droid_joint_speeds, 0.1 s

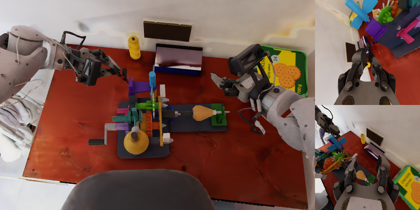R joints 87 -79 -103 -120 44 -31 -32, 491 -198 291, 73 58 -36, 62 -78 0, 58. L joints -37 -61 56 -63 58 -25 65, 530 99 222, 2 -88 -47, -66 35 -67, 0. Camera 167 -24 852, 37 0 -93, 0 -100 0

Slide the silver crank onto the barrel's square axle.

[0.00, 0.00, 0.00, 0.00, 0.00, 0.00, 0.00, 0.51, 0.00, -0.04, -0.03, -0.01, -0.05, -0.02, -0.07, 1.00]
